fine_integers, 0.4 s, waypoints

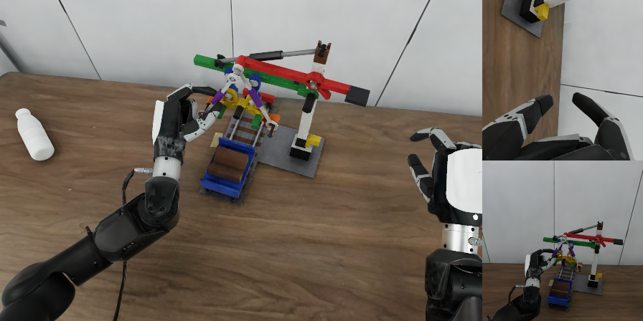R 529 -305 188, 75 26 -61, 62 6 79, 21, tips -8 134 177, -5 176 172, -12 129 110, -34 125 105, -51 127 109. L 592 53 188, 46 -86 21, 82 50 28, 11, tips 50 141 167, 46 173 161, 41 132 105, 62 128 97, 78 128 96. Camera 170 -50 759, 46 6 -88, 12 -99 -1
52897,-30453,18824,15778,18961,10392,2120,-821,13434,17719,-527,17649,17170,-1225,12901,11033,-3407,12509,10500,-5077,12690,10887,59250,5312,18819,8861,10757,-6616,1139,5012,14098,16742,4624,17320,16144,4074,13184,10532,6221,12832,9713,7780,12785,9577

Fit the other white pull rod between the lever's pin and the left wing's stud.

52890,-30435,18823,15779,18969,10397,2529,-815,13464,17709,-523,17630,17165,-1225,12901,11033,-3407,12509,10500,-5077,12690,10887,60342,5008,18650,8797,10801,-6557,0,5019,14066,16752,4623,17316,16143,4074,13184,10531,6221,12832,9712,7780,12785,9576
